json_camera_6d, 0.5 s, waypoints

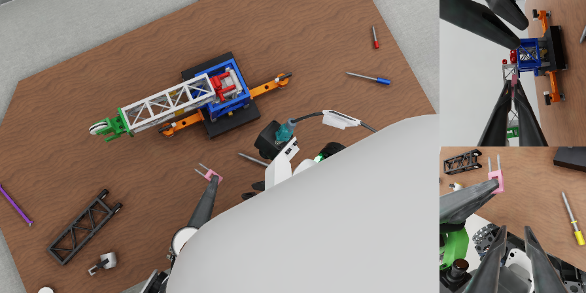R 45 55 686, -62 3 78, 62 -59 51, 19. L -5 55 691, 34 -89 29, -6 29 95, 4. Camera 817, 0 -17 -99
{"right": {"position": [0.045, 0.055, 0.686], "rotation": [-0.478, -0.806, -0.351, 0.621, -0.592, 0.514], "gripper": 0.019}, "left": {"position": [-0.005, 0.055, 0.691], "rotation": [0.939, 0.342, -0.043, -0.063, 0.291, 0.955], "gripper": 0.004}}

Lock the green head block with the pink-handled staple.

{"right": {"position": [0.044, 0.052, 0.684], "rotation": [-0.469, -0.783, -0.408, 0.592, -0.622, 0.513], "gripper": 0.019}, "left": {"position": [-0.022, 0.041, 0.673], "rotation": [0.955, 0.185, -0.232, 0.175, 0.280, 0.944], "gripper": 0.000}}
